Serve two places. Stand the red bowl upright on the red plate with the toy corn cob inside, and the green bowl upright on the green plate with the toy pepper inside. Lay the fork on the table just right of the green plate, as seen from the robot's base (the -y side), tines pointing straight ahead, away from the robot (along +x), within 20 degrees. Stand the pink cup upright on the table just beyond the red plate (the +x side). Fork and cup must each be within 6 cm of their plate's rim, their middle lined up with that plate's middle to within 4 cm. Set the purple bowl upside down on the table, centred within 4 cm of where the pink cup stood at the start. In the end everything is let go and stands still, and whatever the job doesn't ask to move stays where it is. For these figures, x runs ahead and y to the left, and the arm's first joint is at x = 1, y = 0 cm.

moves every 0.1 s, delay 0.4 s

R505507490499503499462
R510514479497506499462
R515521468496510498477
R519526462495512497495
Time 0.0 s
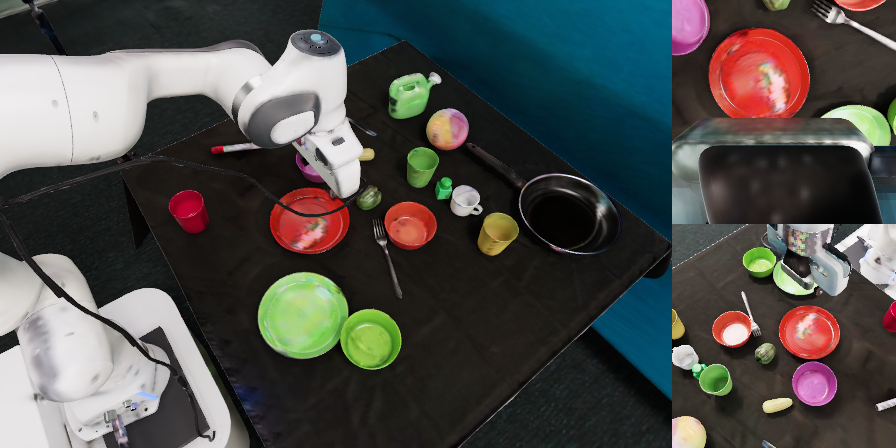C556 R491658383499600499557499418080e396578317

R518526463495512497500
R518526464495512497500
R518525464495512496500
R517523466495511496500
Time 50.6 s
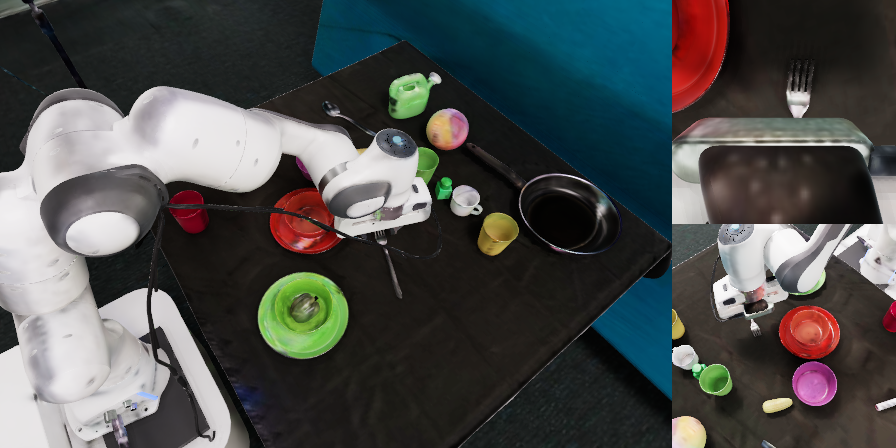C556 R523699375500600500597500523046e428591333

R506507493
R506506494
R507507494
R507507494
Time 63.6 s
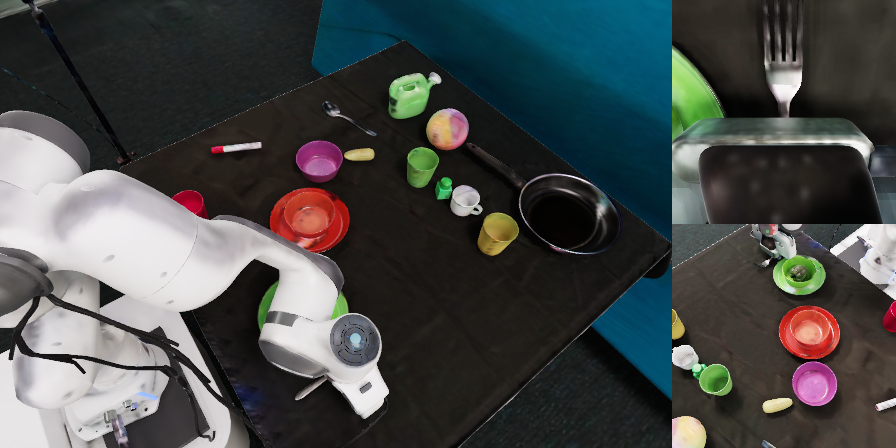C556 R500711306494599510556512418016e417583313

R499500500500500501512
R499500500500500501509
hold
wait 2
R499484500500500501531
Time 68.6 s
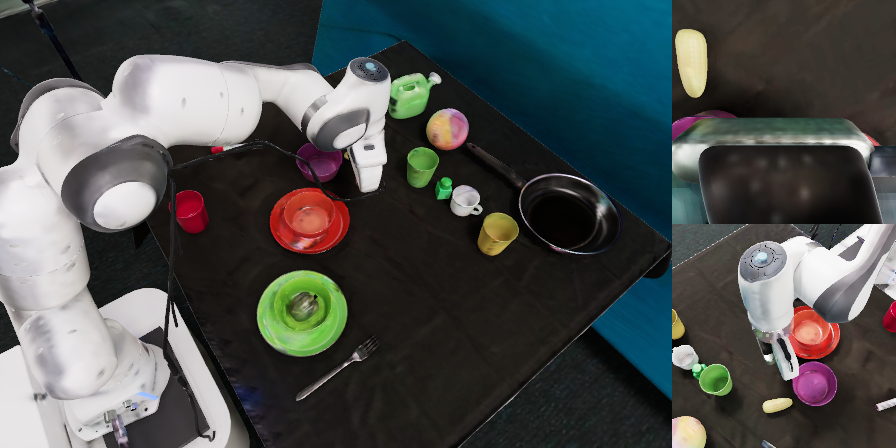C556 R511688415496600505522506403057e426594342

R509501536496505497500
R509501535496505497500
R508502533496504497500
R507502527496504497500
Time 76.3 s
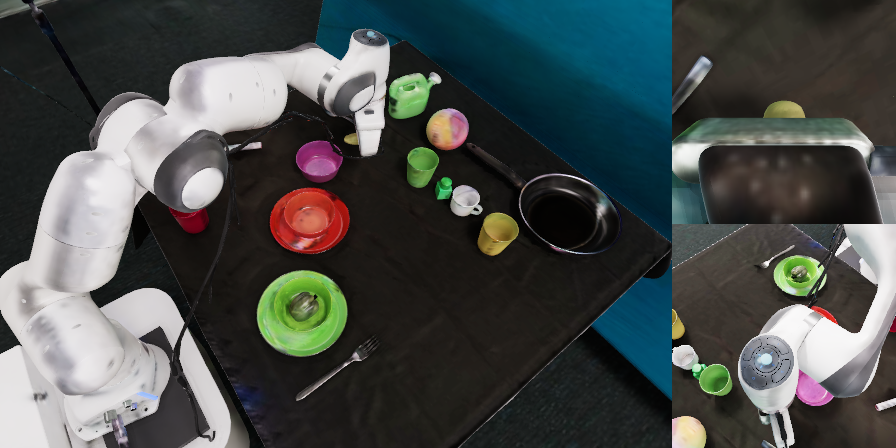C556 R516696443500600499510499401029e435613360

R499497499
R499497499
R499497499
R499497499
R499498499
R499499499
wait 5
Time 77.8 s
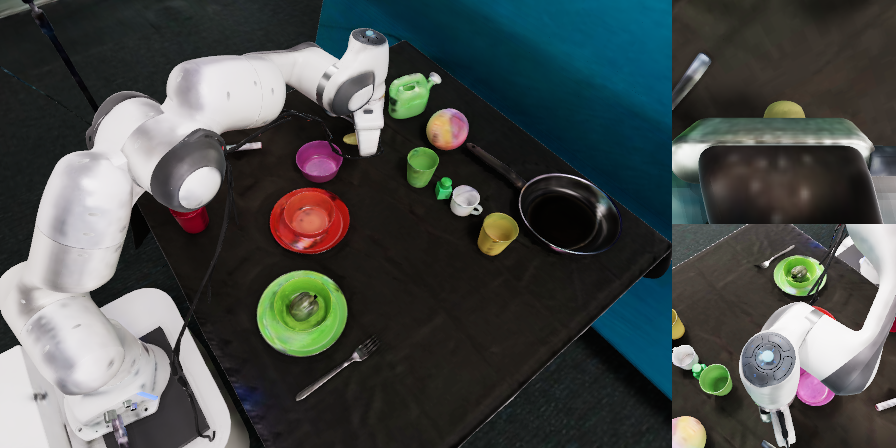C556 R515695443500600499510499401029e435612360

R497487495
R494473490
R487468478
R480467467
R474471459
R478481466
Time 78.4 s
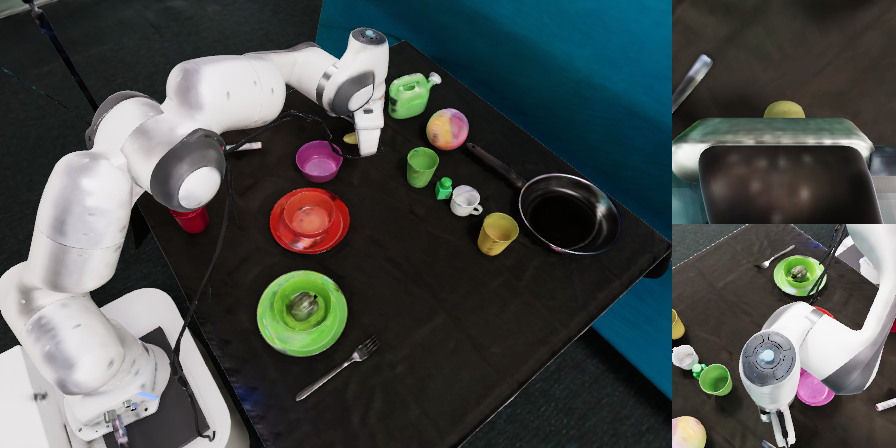C556 R515694443500600500510500401028e434611359

R478488465
R477494463
R476497458
R481497466
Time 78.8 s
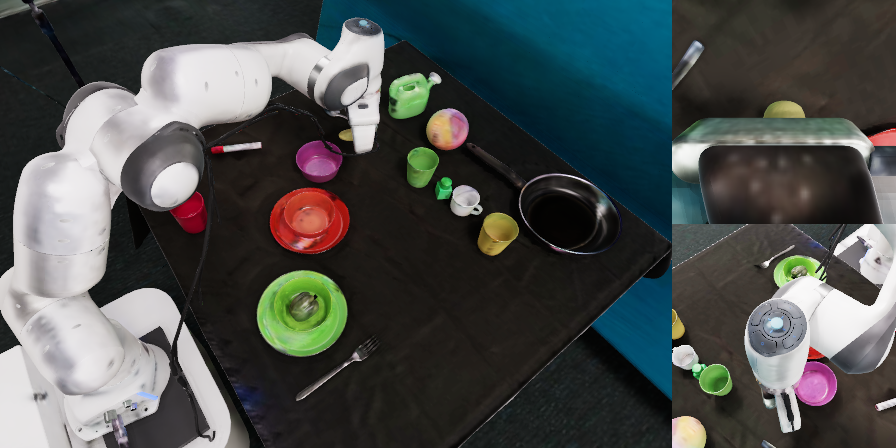C556 R511685436501600499509499400028e429603354

R480495464
R479494462501497500490
R477494458501497500490
R482494466501497500490
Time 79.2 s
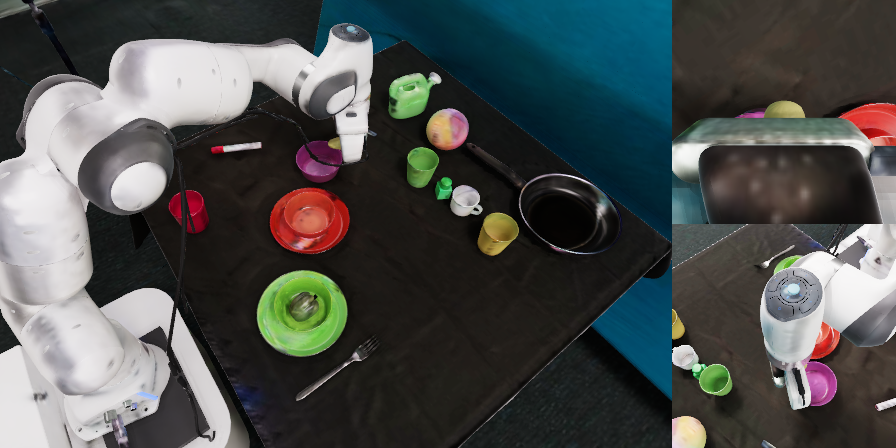C556 R505683426500600499508499400028e423595347

R480495465501497500490
R479496463501497500490
R477498459501497500490
R483497468501497500490
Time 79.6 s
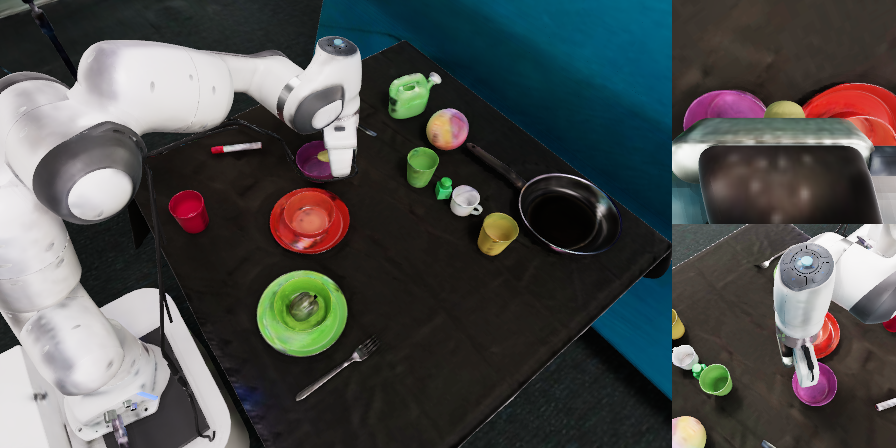C556 R499683416500600499508499400029e418589340

R483503468501497499490
R484510468501497499490
R482518465501497499490
R487513473501497499490
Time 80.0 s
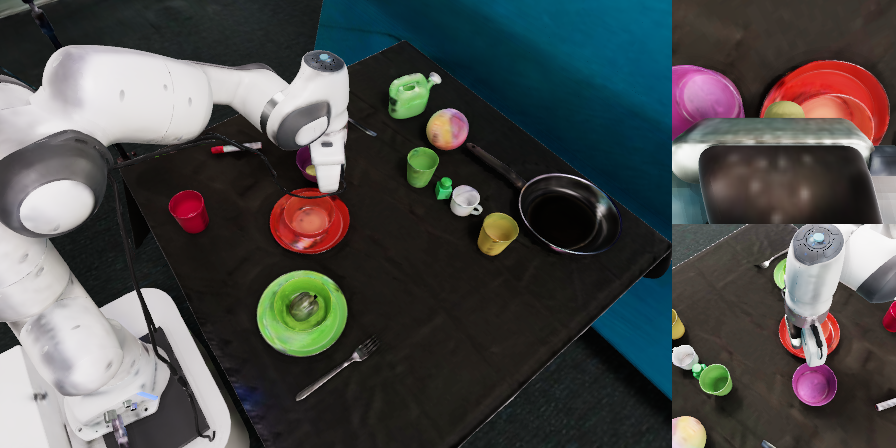C556 R493683406499600499508499400028e412584333

R491520480501497499490
R495525487501497499490
R498528490501497500490
R502530494
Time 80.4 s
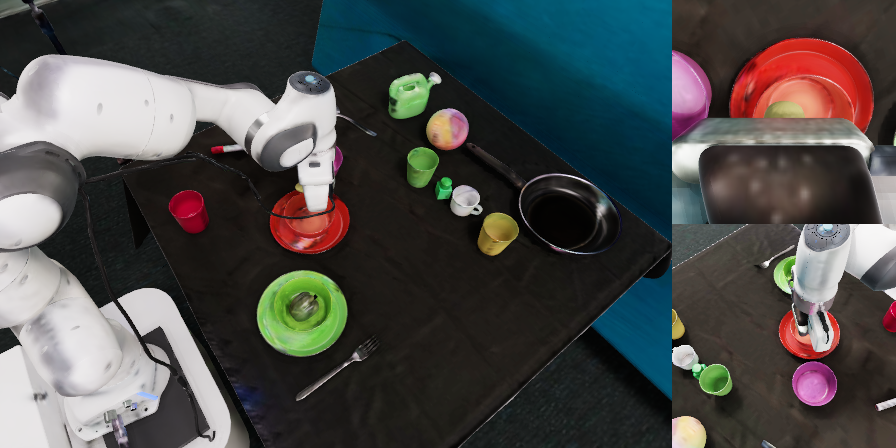C556 R487687397499600499508499400028e407582328

R506529498
R508526501
R509520503
R509517503
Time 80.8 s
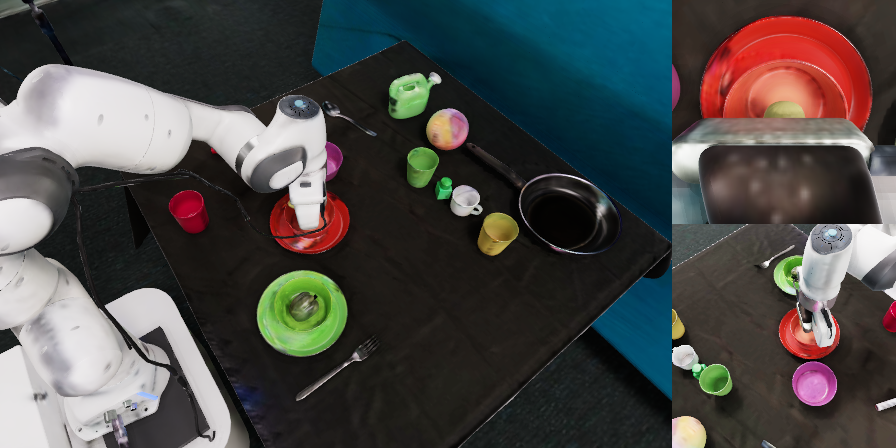C556 R483695392500600499508499400028e407581327

R509514504
R509512504
R509512503
R508511503
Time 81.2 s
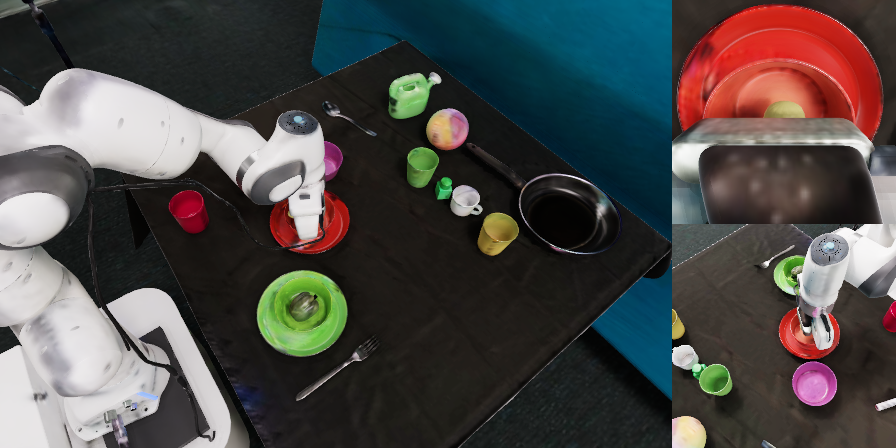C556 R482703391500600499509499400028e410583330

R508512503
R508511503
R508509503
R508506503
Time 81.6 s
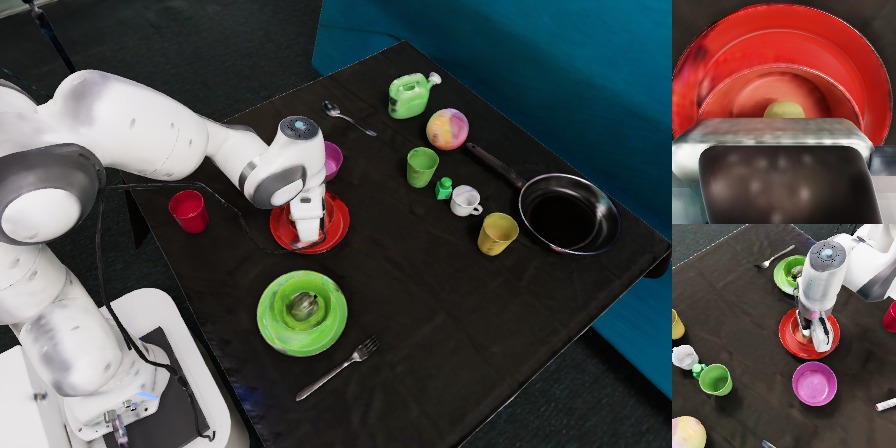C556 R483706391500600499509498400028e411584331

R508504503
R508502503
R508502503
R507502504
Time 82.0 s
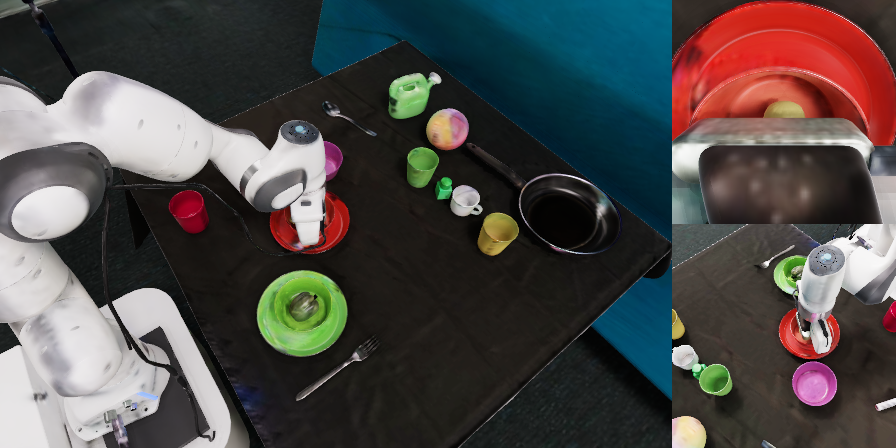C556 R483708391500600498509498400028e412584332

R506502505
R506501505
R506501505
R506501505
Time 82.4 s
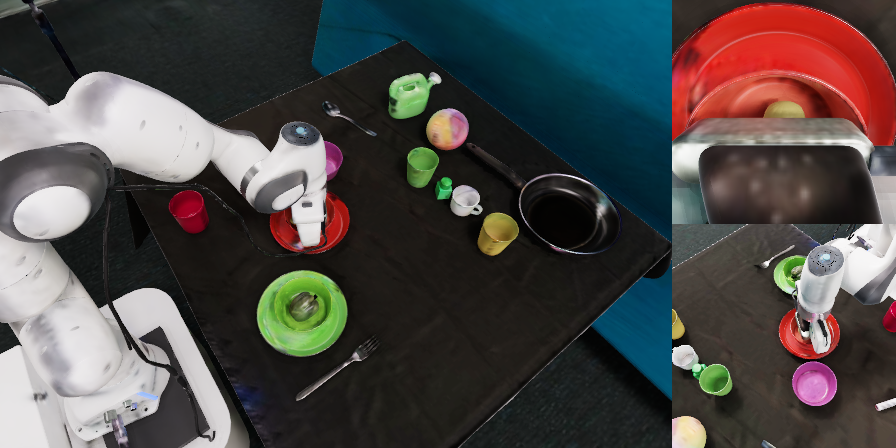C556 R483708390501600498510498400028e413584333

R506501505
R506501505
R505501505
R504501505
R502501505
R501501504
R500500503
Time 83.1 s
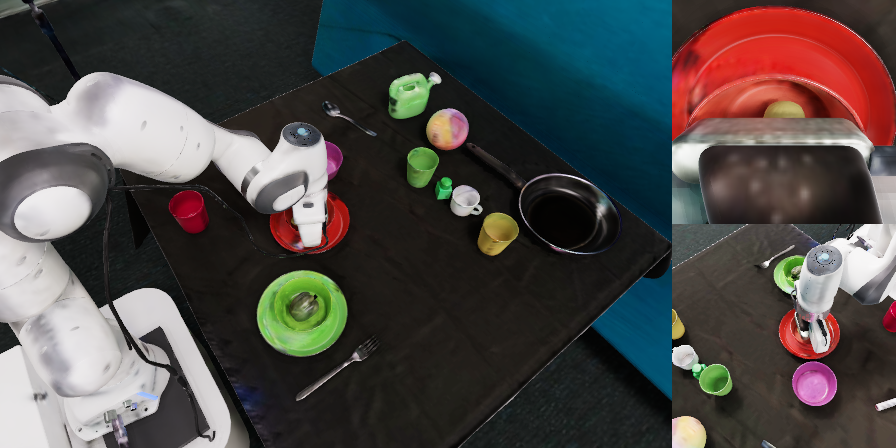C556 R484708390500600499510499401028e413585333

R500500503
R500500502
R500499503
R500499503
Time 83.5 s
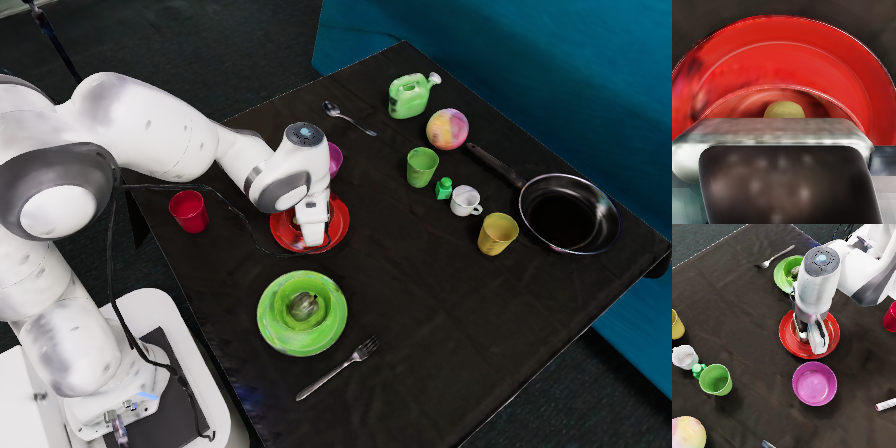C556 R485709391500600499510499401028e414585333

R500500503
R499500502
R499500502
R499500502
R499500502500500500514
R499500502500500500512
R500500502500500500509
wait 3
R500486501
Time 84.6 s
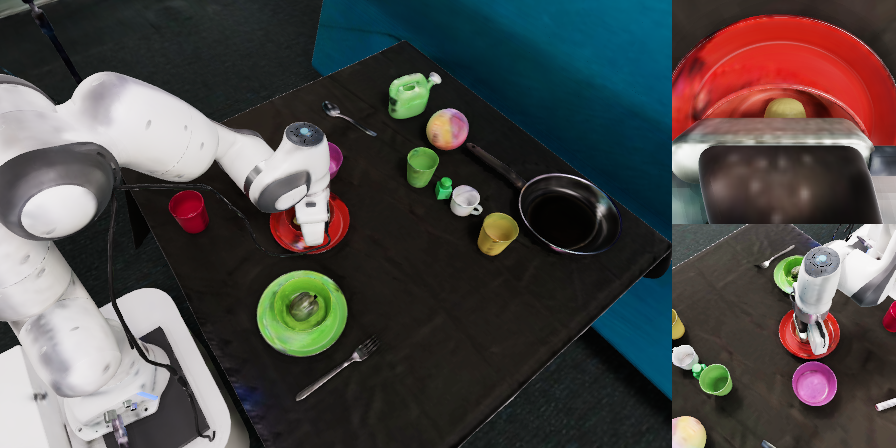C556 R485709391500600499511499401039e414585333

R500472501
R494454501
R485439500
R470443499498501501500
R457454499498502500500
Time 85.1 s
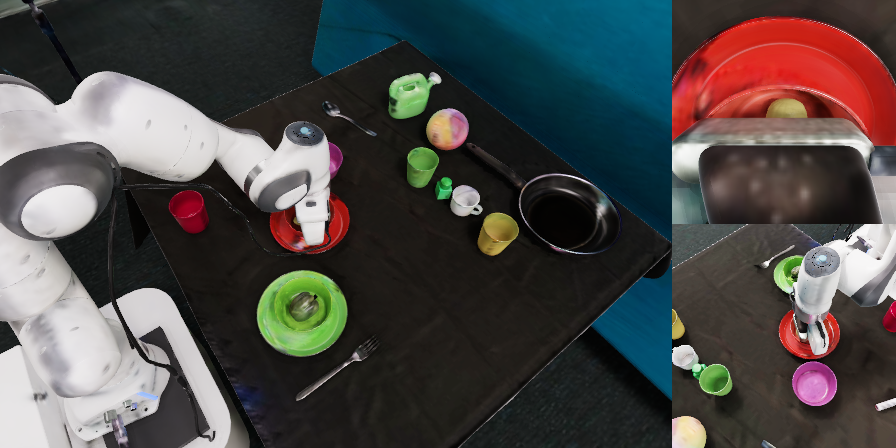C556 R486708392501600500511500401039e413584332

R449468498497503500500
R443482497497502499500
R441489495496502499500
R444491494496502499500
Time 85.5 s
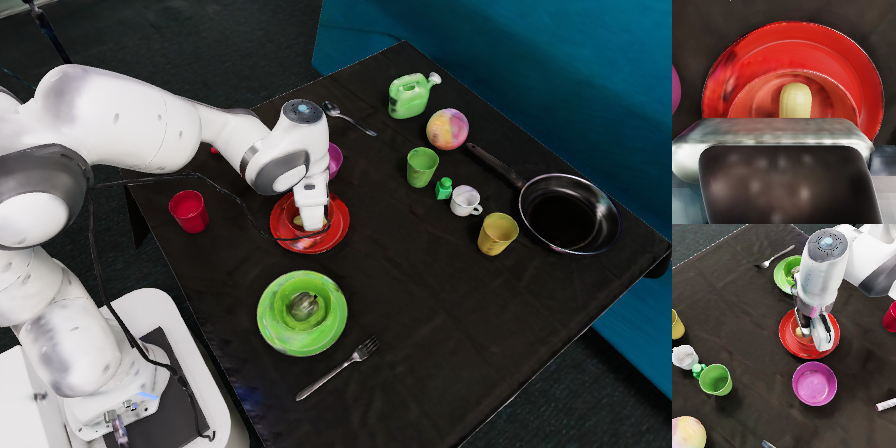C556 R482693395500600500511500401039e407582328

R444491493496502498500
R445490493496502498500
R446490493496502498500
R446489493496502498500
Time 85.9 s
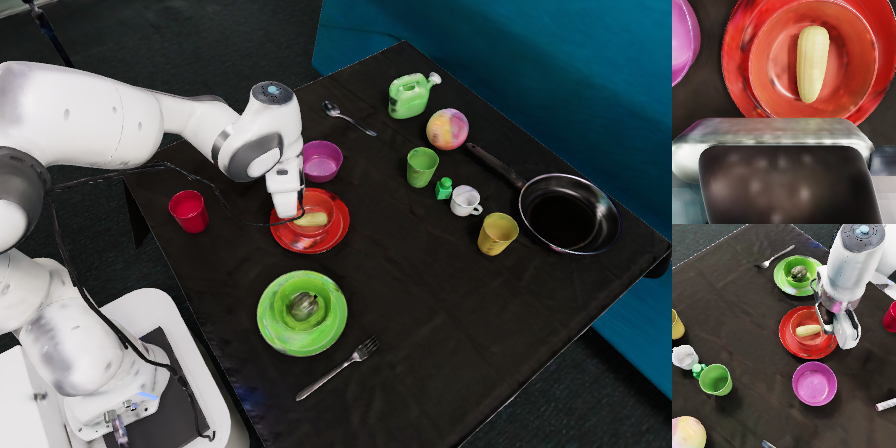C556 R470690397499600500511500401039e399580323

R446489493497503498500
R447490493497503498500
R446490493498503498500
R446490494498503498500
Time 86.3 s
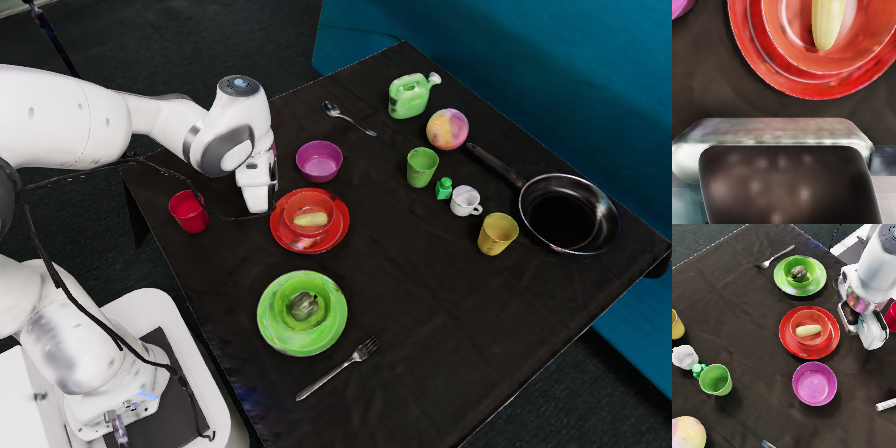C556 R455689399499600497511497401039e393578319

R447490494498503499500
R448491493498503499500
R453491493498503499500
R459492492498503499500
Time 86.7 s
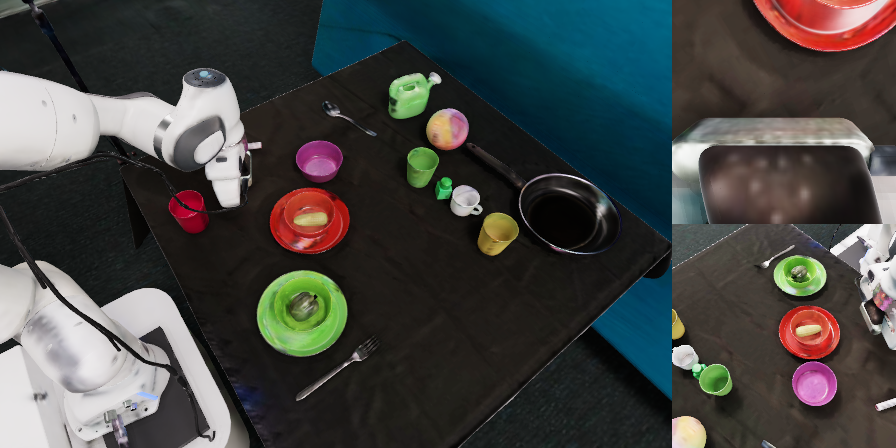C556 R441688401500600495511495401039e387578315

R465492491499503499500
R474493490499503499500
R478493489499503499500
R481494489499504499500
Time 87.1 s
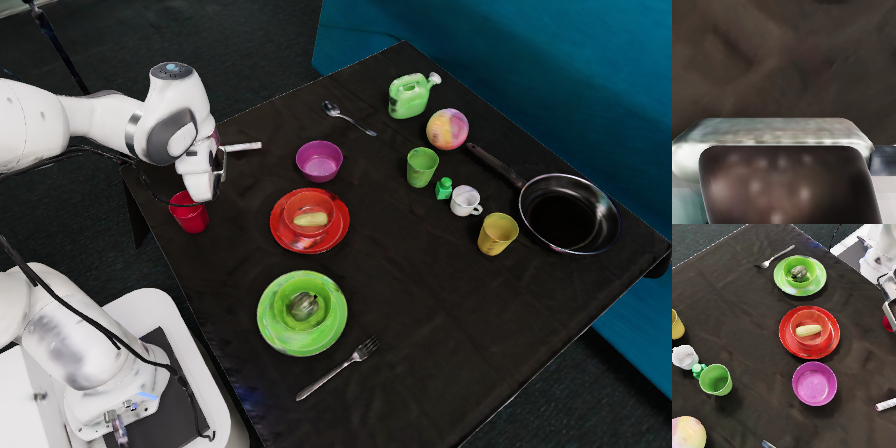C556 R426687404500600493511493401039e383578312

R482494490499504499500
R483494490499503499500
R483494490499503499500
R484494489499503499500
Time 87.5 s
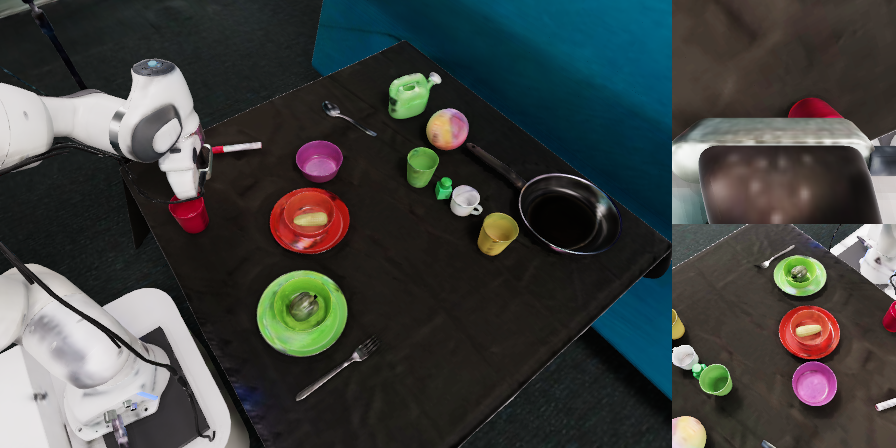C556 R420686404500600493510493401039e381578310

R484493489499503499500
R486493489499503499500
R489494489499503498500
R492494488500503498500
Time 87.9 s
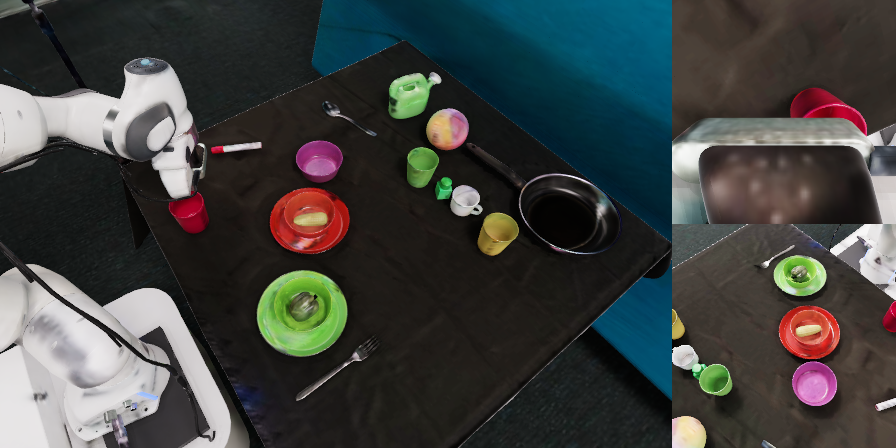C556 R417686405500600493510493401039e380578310

R494494488500503498500
R494494488500503499500
R494495488500503499500
R494495488499503499500
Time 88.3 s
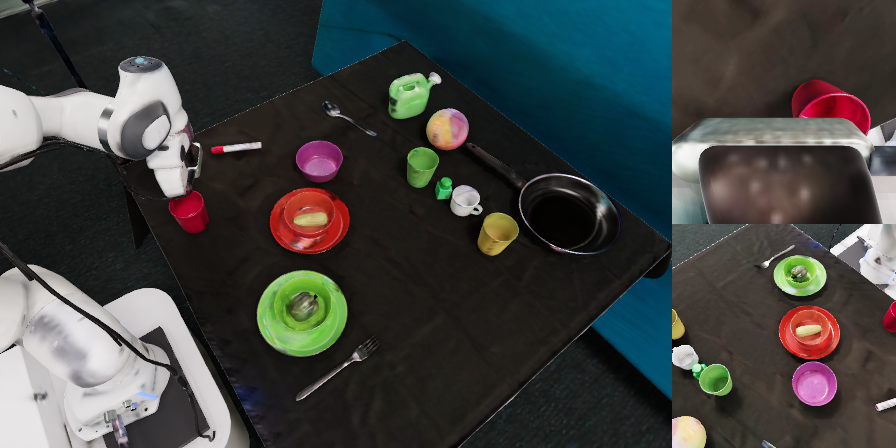C556 R415686405500600492510492401039e380579309

R495495488499503499500
R495495488499503499500
R495495489500503499500
R495495489500503498500
R495495489500503498500
R495495489500503498500
R495495489500503498500
R495495489500503498500
R495495489
R496495491
R498496495
R500498497
hold
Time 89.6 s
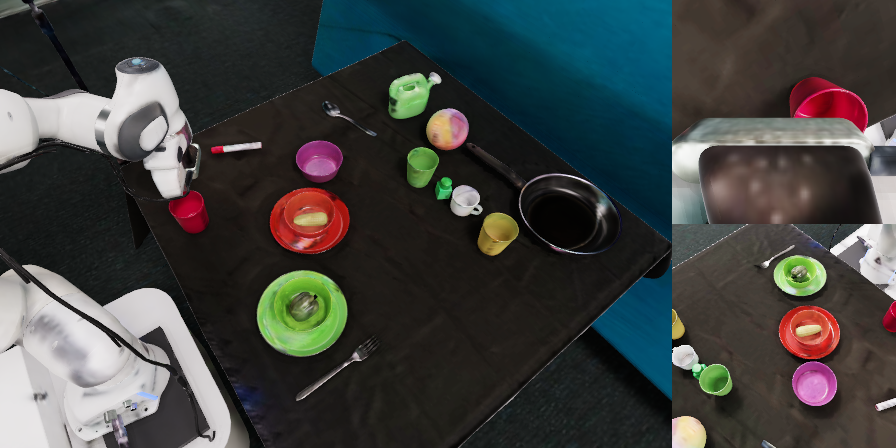C556 R414686404500600492508492401039e379579308

hold
hold
hold
R502514499
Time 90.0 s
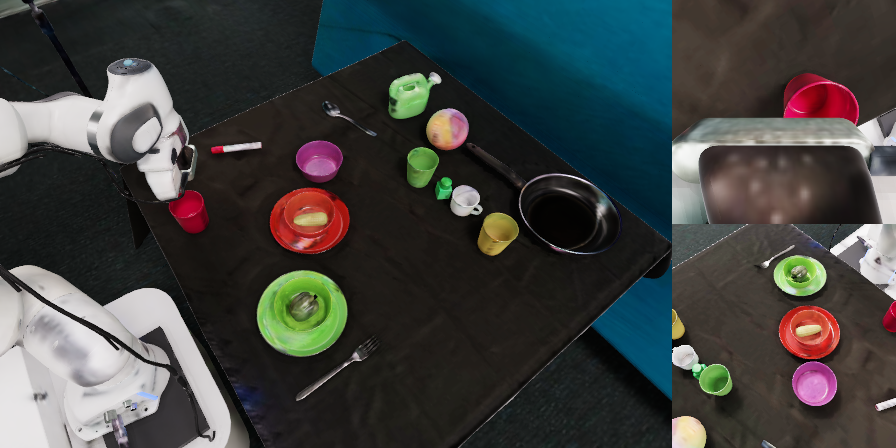C556 R413684402502600493507493401039e377579305

R502527498
R502536499
R503540501
R503539503
R503536505
R503526506
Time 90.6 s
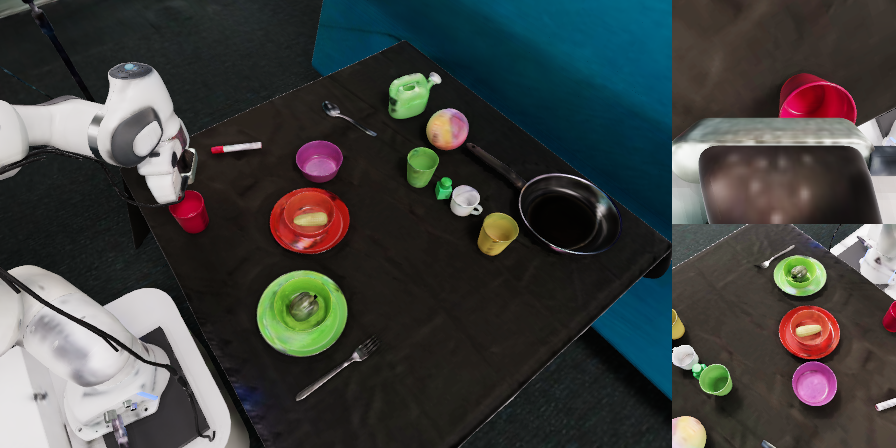C556 R413687401501600492507492401039e378579305

R503516507
R503509507499499499460
R504506507500498499460
R504505507500498499476
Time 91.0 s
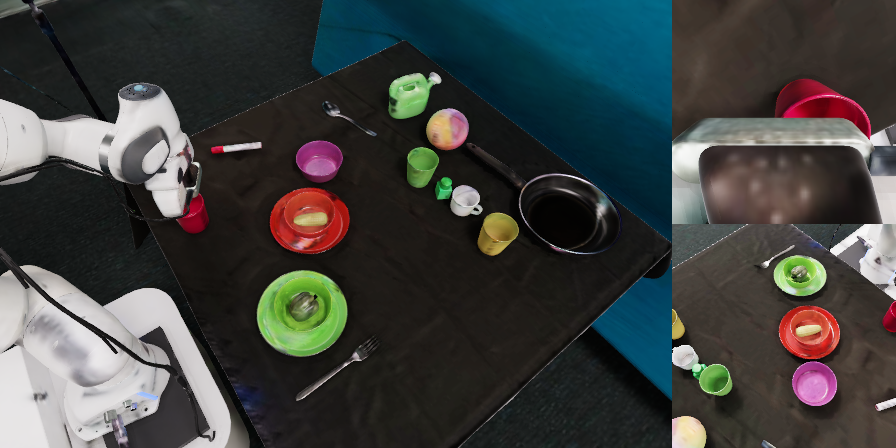C556 R413696399500600492506492400039e380578310

R504505507
R504505507
R504505507
R504488507
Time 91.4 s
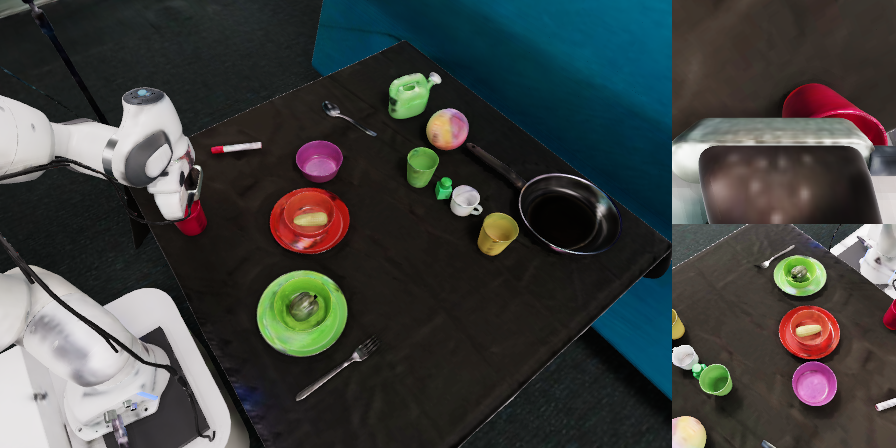C556 R413698399499600492506492401004e382578312

R504471507
R504459506
R504450503
R503460499
R503473496
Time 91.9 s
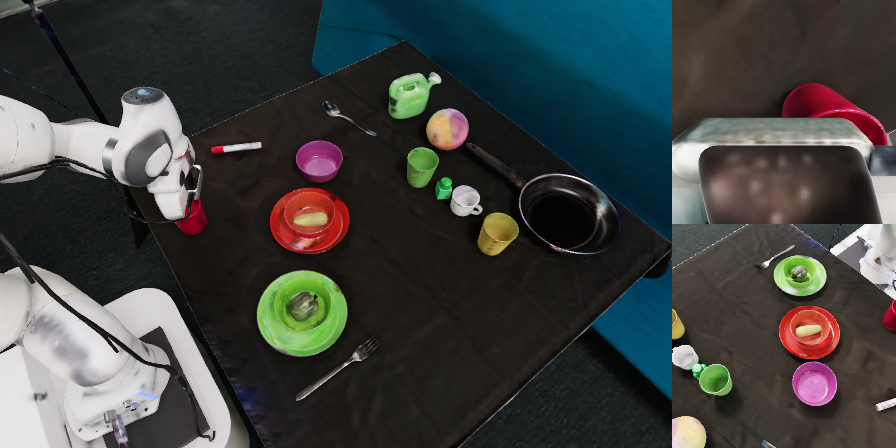C556 R413697400500600492507492401004e381578311

R502486495
R502493495
R502496495
R502496495
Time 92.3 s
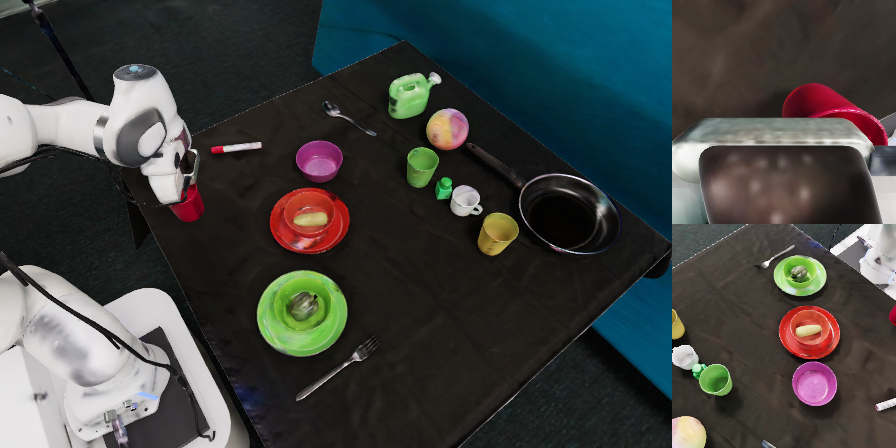C556 R413687402501600492507492401004e379579307

R502496495
R502496496
R502496496
R502496496
R502496497
R502496497
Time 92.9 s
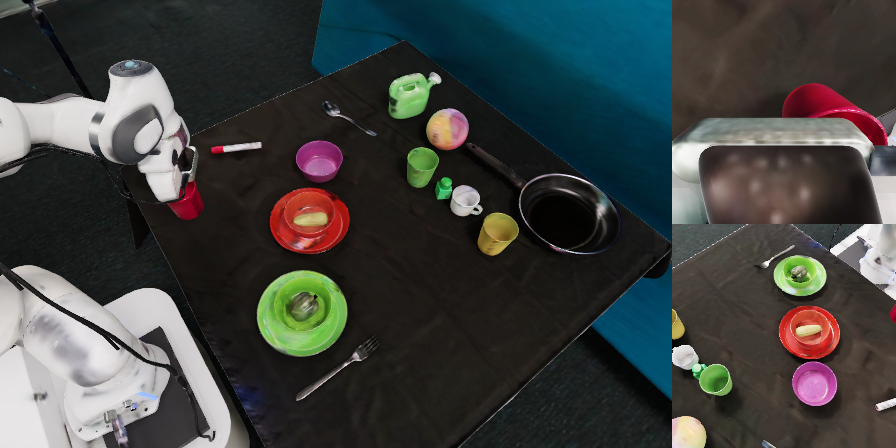C556 R413685402501600492507492401004e378579306

R502496497
R502496497
R502496497
R501496497
R500496498
R499497499
R499498500
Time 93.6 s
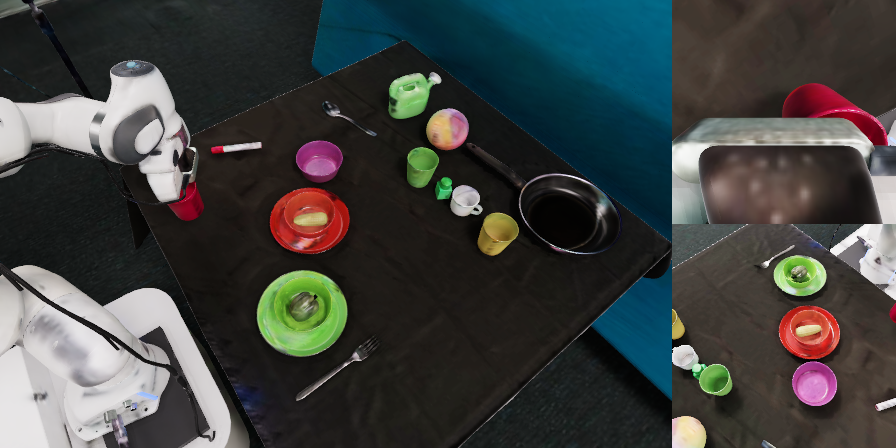C556 R414685402501600492507492401004e378579305

hold
hold
hold
hold
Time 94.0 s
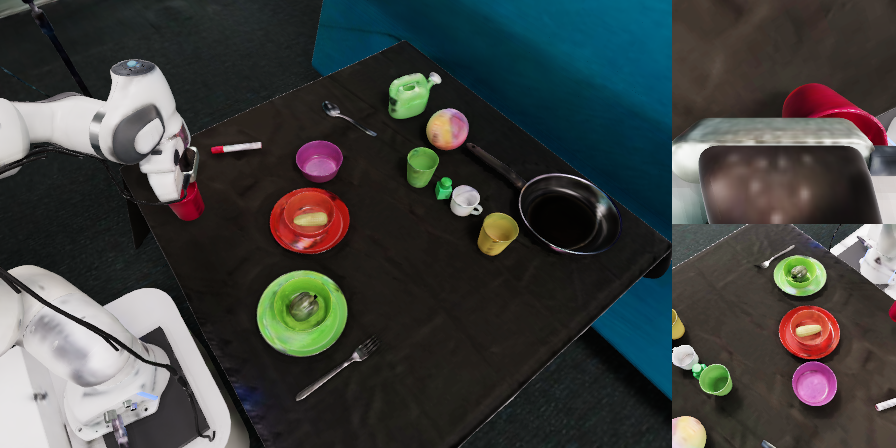C556 R414684401501600492508492401004e377579305

hold
R505486501
R511473503
R525469506
R536471509
R544477511
R535488509
R537496511
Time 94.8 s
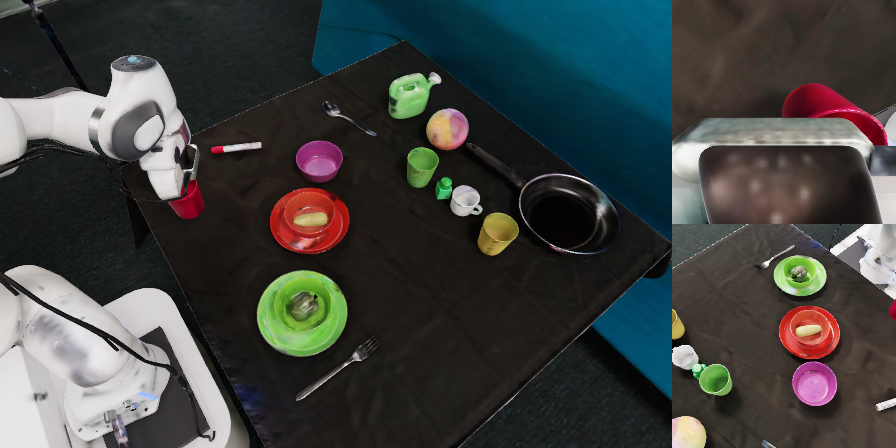C556 R416681401500600492508492401004e377579304

R540503513497500499497
R547506516496499499497
R540508516496499499497
R543509517497499499497
